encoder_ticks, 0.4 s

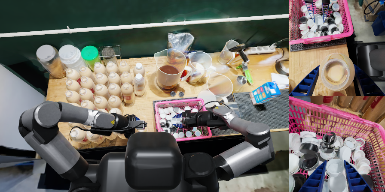R joints 115 -135 -76 -95 2 -40 -63, 311 -203 53, 9 79 -60, 95 11 29, 37. L joints 45 157 41 -139 -20 -4 -18, 235 15 167, -2 -61 -80, -100 4 0, 70. Camera 37 -1 1144, 38 -1 -92, -2 -100 0
3353,507,1180,965,2071,1592,1334,37,2561,3833,2520,471,1822,2002,1847,70

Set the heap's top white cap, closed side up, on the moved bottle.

3359,507,1180,966,2070,1593,1327,32,2561,3833,2520,471,1822,2002,1847,30
